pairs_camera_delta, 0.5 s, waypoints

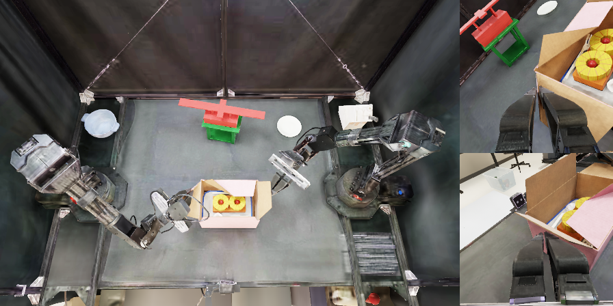R 130 131 924, -66 75 -7, -70 -58 42, 0. L -130 126 927, 53 -52 67, 63 77 9, 2. Camera 1033, 1 -42 -91

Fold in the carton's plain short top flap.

R: position x=-59 y=-3 z=-7 rotation rx=+19.2 ry=+8.8 rz=-5.5 | L: grip=-2
